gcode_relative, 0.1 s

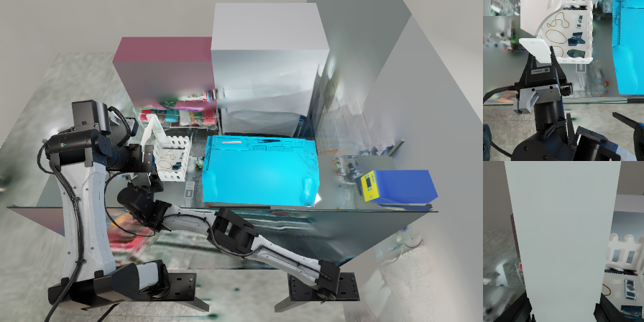R 372 330 97, 99 12 -9, 12 -99 4, 39. L 269 289 303, 47 0 -88, -2 -100 -1, 98. Camera -104 0 886, 54 0 -84, 0 -100 0

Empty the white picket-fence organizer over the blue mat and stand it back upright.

T1 G91 G1 X0.2 Y0.3 Z-0.3 A0.0 B0.0 C0.0 S0.0
